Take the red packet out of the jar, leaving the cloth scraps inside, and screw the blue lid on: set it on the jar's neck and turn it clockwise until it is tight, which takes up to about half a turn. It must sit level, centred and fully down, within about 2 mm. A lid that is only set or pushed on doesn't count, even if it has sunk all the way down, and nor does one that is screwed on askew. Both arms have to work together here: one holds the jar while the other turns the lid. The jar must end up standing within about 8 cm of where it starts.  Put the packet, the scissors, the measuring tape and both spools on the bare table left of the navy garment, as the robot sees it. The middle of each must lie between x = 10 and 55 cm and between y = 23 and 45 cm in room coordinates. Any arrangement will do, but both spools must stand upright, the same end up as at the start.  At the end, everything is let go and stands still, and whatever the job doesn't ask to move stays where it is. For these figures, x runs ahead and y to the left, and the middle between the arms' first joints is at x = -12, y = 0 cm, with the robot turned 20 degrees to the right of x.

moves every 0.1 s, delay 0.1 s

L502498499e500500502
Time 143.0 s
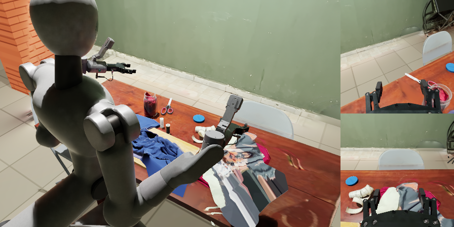C536 R559663461547530583587501451071e465687384 L447663576584528546549498413071e368688484

L510491498501502499500e500499506
L520481495503505497500e500498513
L528473491505507496500e499496519
L535468486506508495500e498494524
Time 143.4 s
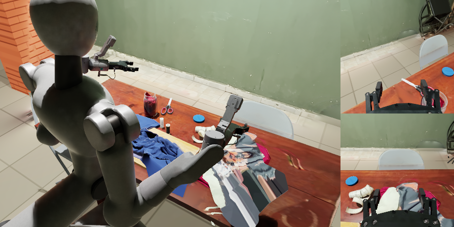C536 R559663461547530583587501451071e465687384 L453658574587525543545498411071e368687488

L541464481506510495500e499492529
L544463475505512496500e499489535
L545464471505513497500e498486538
L543469467505512498500e497482539
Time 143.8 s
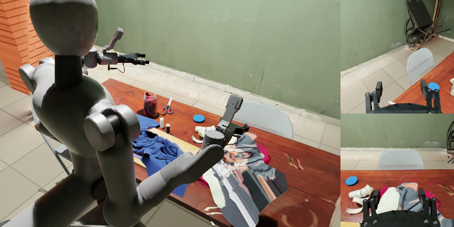C536 R559663461547530583587501451071e465687384 L469643565594515531531501405071e367684500

L541476463503512500500e496479539
L537485461502512503500e495475540
L531495464501510506500e494472539
L525506468500508509500e492469536
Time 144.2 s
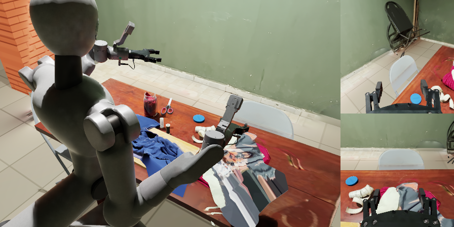C536 R559663461547530583587501451071e465687384 L486635550598515515514504401071e365675515

L518516473499506511500e491466534
L511526481499504513500e488465530
L503534489499501515500e487464526
L495539498498498517500e486463522
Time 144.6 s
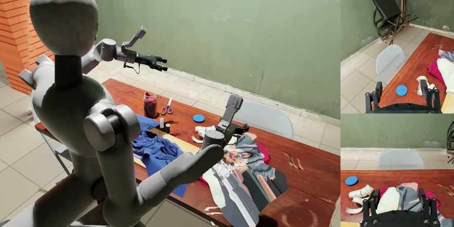C536 R559663461547530583587501451071e465687384 L492643539595531506506502400071e362661528

L486542505497495518500e485463518
L479543512498493518500e484465514
L473543517498492517500e483468510
L469540520498490517500e484470506
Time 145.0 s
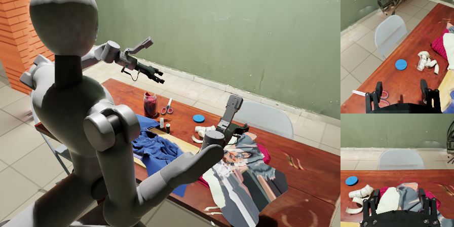C536 R559663461547530583587501451071e465687384 L486660541584554510513499401071e356647535

L466536522498490516500e485473504
L466531520498491514500e486477502
L468526519498491512500e487481500
L473520516499492509500e490485499
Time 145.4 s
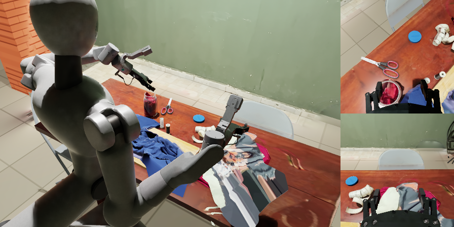C536 R559663461547530583587501451071e465687384 L473674548568571518527499404071e350637536

L479514512499494507500e492489499
L487508507499497504500e495494499
L494503504e498497499
L498501502
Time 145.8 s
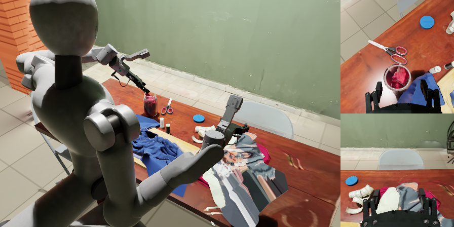C536 R559663461547530583587501451071e465687384 L466679552561576521533500406071e347634536

hold
hold
hold
L500501501500501502460
L501501502500503503460
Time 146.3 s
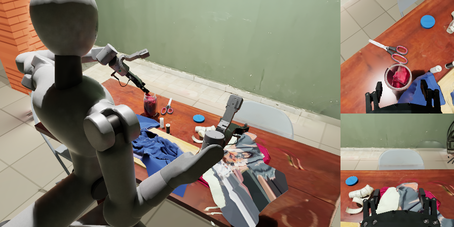C536 R559663461547530583587501451071e465687384 L465680552560577521533500406065e347633536

L504502503499506505460
L504504505499508507469
L506503505498509508481
L506504506498510509491e522489512
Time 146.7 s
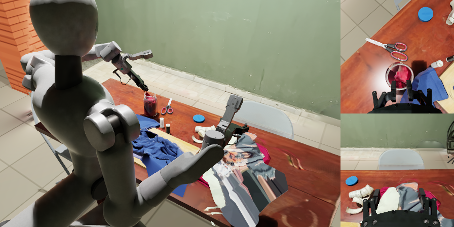C536 R559663461547530583587501451071e465687384 L466681554555582514524501403016e352634539

L507503507499511509500e523483512
L505502509499510510500
L506504506499508508500
L505505506500507507500
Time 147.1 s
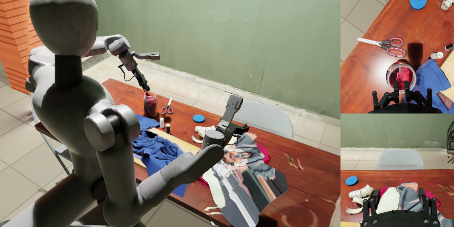C536 R559663461547530583587501451071e465687384 L469683556546589504509500400011e361629543

L503509503499505505500
L503511502500502502500
L501513501e504490502
L501513500e503488502
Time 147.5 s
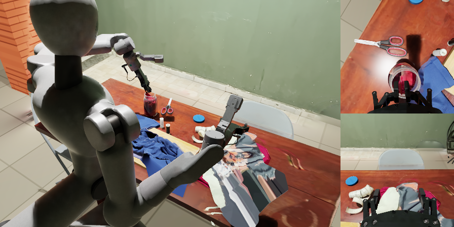C536 R559663461547530583587501451071e465687384 L470687557542591501503500400011e365625544

L499509503
L499508502
L500506500
L500505500e503491501
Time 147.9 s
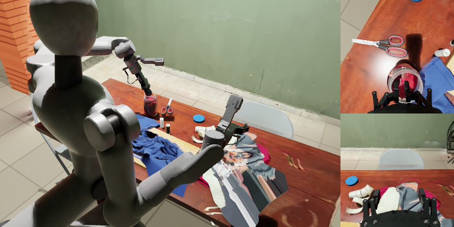C536 R559663461547530583587501451071e465687384 L470691557541591501503500400011e366623545

L500503500500500501489e503491501
L499500502501500501489
L500499501500500501495
hold
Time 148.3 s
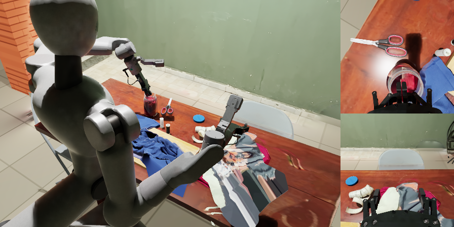C536 R559663461547530583587501451071e465687384 L470692557541591501503500400001e366621545

hold
hold
L500495500
L500490500
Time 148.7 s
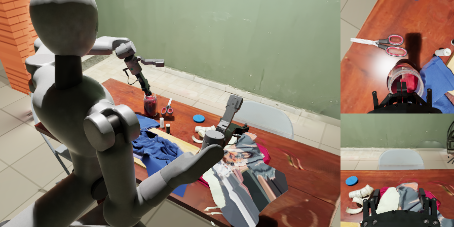C536 R559663461547530583587501451071e465687384 L470692557540591501503500400001e367621545

L501479500
L501471499
L501467500e498477499
L501467501e498474499
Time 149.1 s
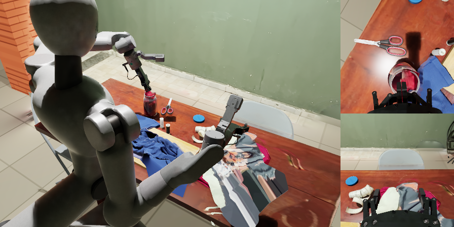C536 R559663461547530583587501451071e465687384 L470684556540592501503499400001e367618545

L499474504
L500482501
L500492500
L501497500e499492499
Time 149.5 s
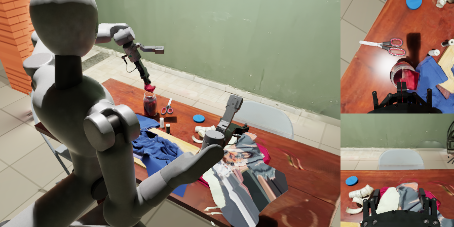C536 R559663461547530583587501451071e465687384 L470675557540592501503500400001e367611545

Le499493499
hold
hold
hold
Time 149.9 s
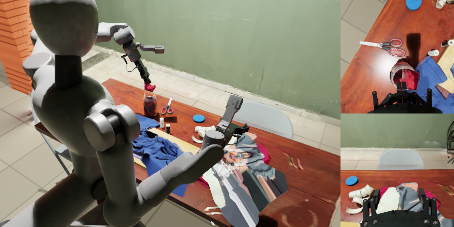C536 R559663461547530583587501451071e465687384 L470674557540591501503500400001e366610545

L494498503
L488497506
L475497512
L466497516e470490490
L455501522e463492487
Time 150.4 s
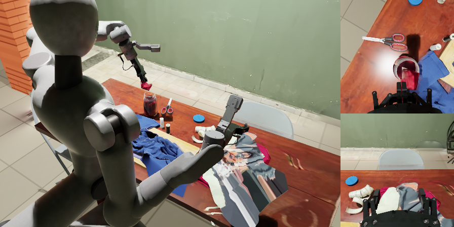C536 R559663461547530583587501451071e465687384 L464674560540592501502500400001e361609543

L449504526
L446512527
L448517527
L447522527
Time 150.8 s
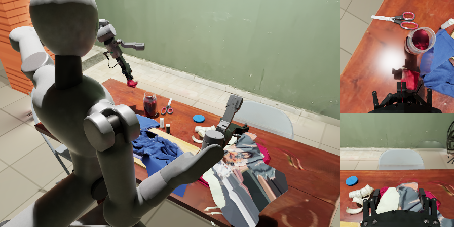C536 R559663461547530583587501451071e465687384 L444677571540592501502501400001e347609537

L447523528
L448525527
L449526527
L450531525
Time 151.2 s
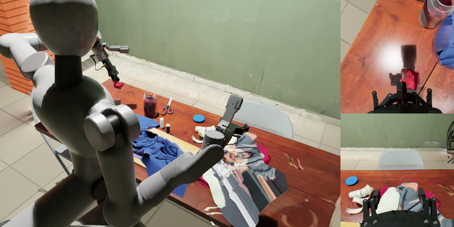C536 R559663461547530583587501451071e465687384 L423686582541591502502501400001e337613532

L451534524
L455537520
L459539518
L468535513
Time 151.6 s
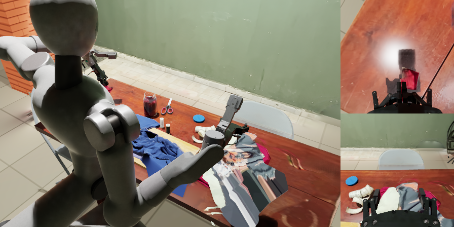C536 R559663461547530583587501451071e465687384 L405699592541591502502501400001e334616530

L476531509
L487522504
L492517501
L498510500
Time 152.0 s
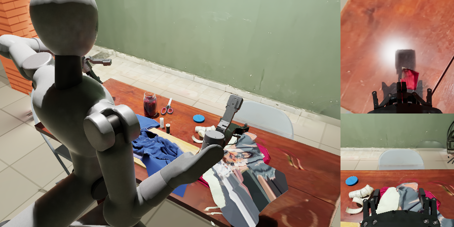C536 R559663461547530583587501451071e465687384 L397710596541591501503500400001e336616532

L499506499
L500502499500500500516
L499501499500500500516
L500500499500500500512
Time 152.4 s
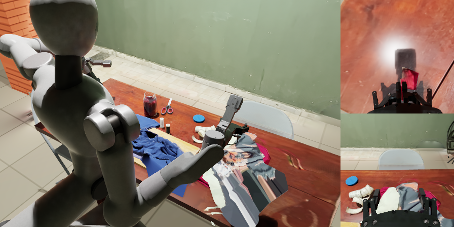C536 R559663461547530583587501451071e465687384 L397712596540591502503500400008e337616532

L499500499
hold
hold
hold
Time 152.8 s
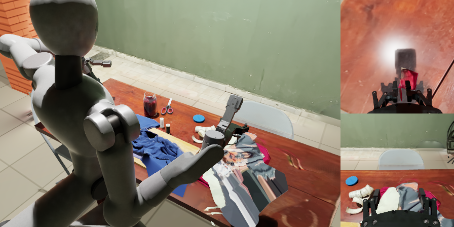C536 R559663461547530583587501451071e465687384 L397712596540592502503500400015e337616532

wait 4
L500496500
L500492500
L505483497500501499500
L510477495
L522471489500502498500
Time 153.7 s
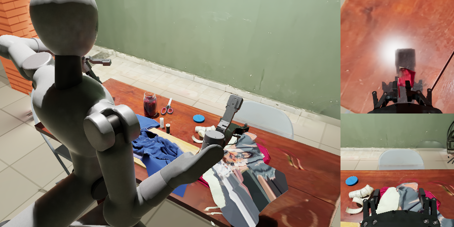C536 R559663461547530583587501451071e465687384 L397708594540592501502500400015e335616531

L531468484499504498500
L543468478500506497500
L550470474500506497500
L554473471500507497500
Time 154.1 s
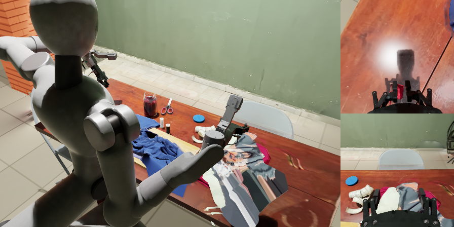C536 R559663461547530583587501451071e465687384 L410696587542591498497499400015e334615530

L555475471500507497500
L555480470500507497531
L556484470500508497531
L557488468499508498521
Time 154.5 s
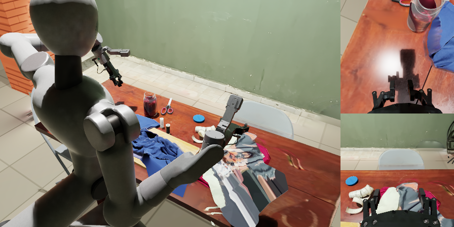C536 R559663461547530583587501451071e465687384 L432687575546589494488499401032e340613534

L557492468499507498506
L557494468500507498500e533500517
L556494467500507498500e536502516
L558495465499507498500
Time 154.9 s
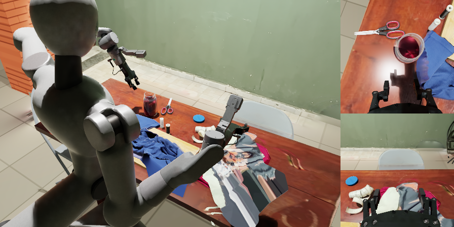C536 R559663461547530583587501451071e465687384 L455683563548587489479499402045e353610540

L556496467499507498500
L556502468499507498500
L554507469499507498500
L553515468499507498500
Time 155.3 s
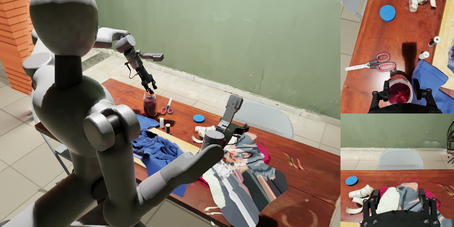C536 R559663461547530583587501451071e465687384 L478683550549585484470499405045e370611545

L553520468499507498500
L551526467499507498500
L551527467499506498500
L551529467499506498500
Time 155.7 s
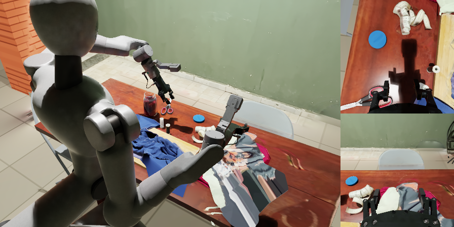C536 R559663461547530583587501451071e465687384 L499691538550584478461500408045e390615545

L552528467499507498500
L548528470499506498500
L545528471499505498500e547525477
L535525477499504499500
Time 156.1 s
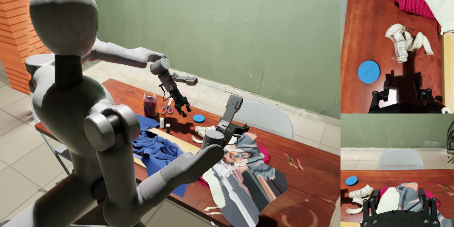C536 R559663461547530583587501451071e465687384 L520702526551582474453501412045e410623540

L527521480498504499500
L516515489
L507512494
L502506498
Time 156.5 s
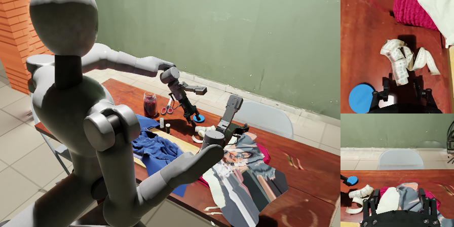C536 R559663461547530583587501451071e465687384 L529709520551581470450500414045e421629533

L500502498
L500501498
L500501498
L500500498
L500500498
L500500498
L500500498
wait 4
L501504499
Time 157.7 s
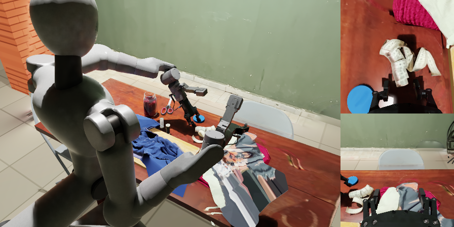C536 R559663461547530583587501451071e465687384 L529710519551581470449500414045e422630532

L502507498
L504514497
L505520497
L504521497
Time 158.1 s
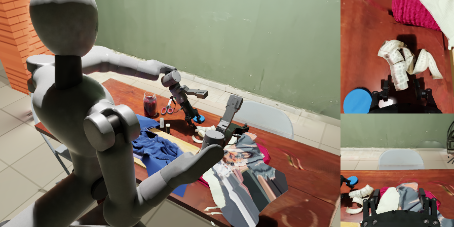C536 R559663461547530583587501451071e465687384 L531714518551581470449500414045e423632531

L503518499
L502511500
L500507501
L500503502501500500460
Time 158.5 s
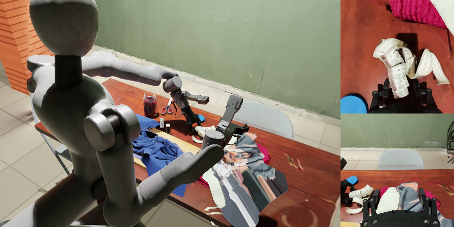C536 R559663461547530583587501451071e465687384 L532720517551581470449500414045e426636528

L500502502501500500460
L500501501500500500466
L500500502500500500470
L500500502501500500470
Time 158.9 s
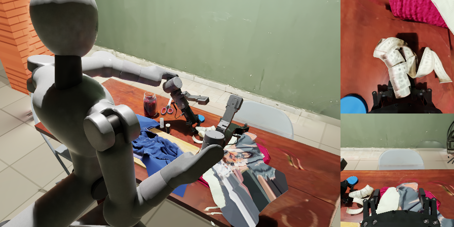C536 R559663461547530583587501451071e465687384 L532720517551581470449500414030e426636527

L500500502501500500470
hold
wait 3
L500496501
L500492500
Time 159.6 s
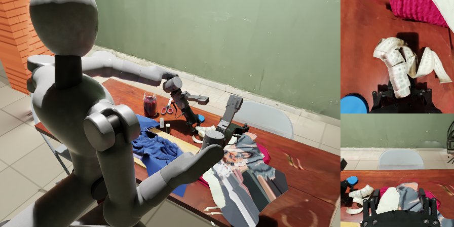C536 R559663461547530583587501451071e465687384 L532720517551581470449500414030e426635528

L493484502500499500490
L487478503
L473473508499497499490
L462471509499496499490
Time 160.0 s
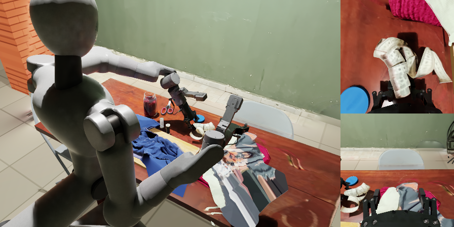C536 R559663461547530583587501451071e465687384 L527714518551581471450500413030e419631533

L449473513500495500490
L443473512500496499490
L439474513499495499490
L439475513499494499490
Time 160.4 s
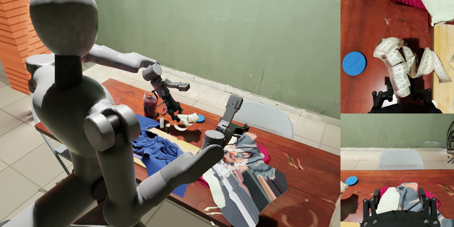C536 R559663461547530583587501451071e465687384 L506704523552581475456500410030e397625544

L438479513500495499490
L438482514500495500490
L436490515500494500490
L436496514500495499490
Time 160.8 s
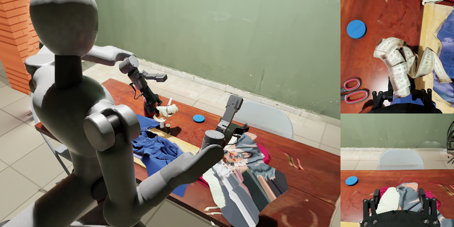C536 R559663461547530583587501451071e465687384 L480697529554581479463500407030e369620545

L434502514500495500490
L435504514499494500490
L434504514499494500490
L434505514500494500490
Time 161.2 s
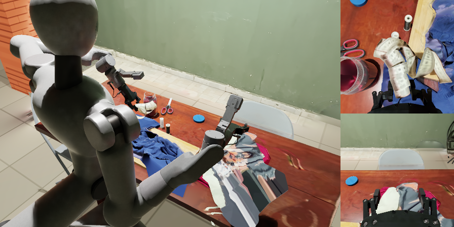C536 R559663461547530583587501451071e465687384 L453698535556581482470500405030e343618535

L435505514500494499490
L435505514499494500490
L435508514499493500490
L436511515500493500490
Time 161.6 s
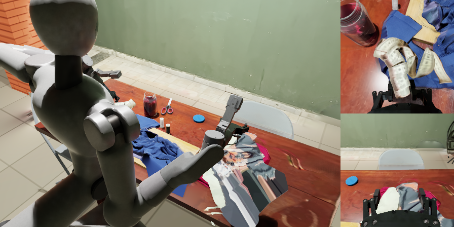C536 R559663461547530583587501451071e465687384 L427700541557581486476500403030e323617518

L435517515500493500490e480486465
L436520514499494500490e487484474
L437525513499494502490
L440526513500494501490
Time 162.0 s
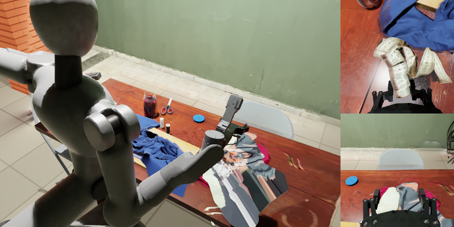C536 R559663461547530583587501451071e465687384 L401707547559580491484501401030e315613505

L452525509499495501490
L462524508499496501490
L480519504
L490516502e505496511
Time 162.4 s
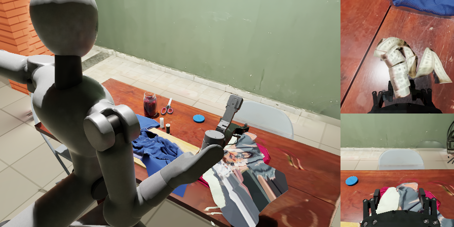C536 R559663461547530583587501451071e465687384 L384716551559581494490500401030e314612503

L498509500e505496510
L499505500
L501501501500499500517
L502500501500499500517
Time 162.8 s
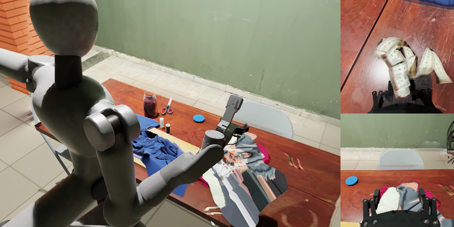C536 R559663461547530583587501451071e465687384 L382720551558581494490500400030e316611506

L501500500500500500515
hold
hold
hold
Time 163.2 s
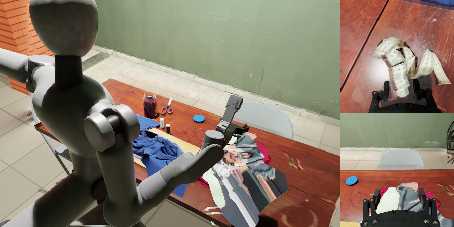C536 R559663461547530583587501451071e465687384 L382720551558581494490500400045e316611505

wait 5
L500495500
L499490500
L500478502
L503469505
L513460508501498499500
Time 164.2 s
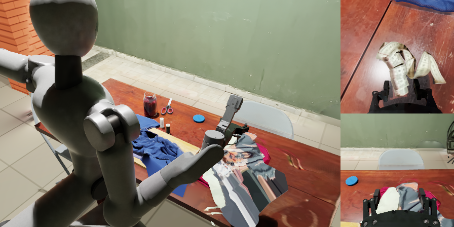C536 R559663461547530583587501451071e465687384 L382714551558581494490499400045e314610503

L520455508501497499500
L534461503501498499492e500492497
L545469499501498500492e503495506
L555484487500499501494
